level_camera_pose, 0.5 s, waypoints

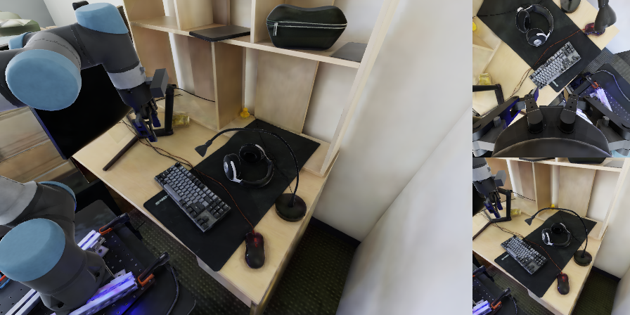R -240 350 515, 7 99 13, 9 13 -99, 57. Camera 697, 0 66 75, 100 0 0
R440587379507599513509513401057

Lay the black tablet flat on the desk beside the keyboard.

R440573414534575557491562422045
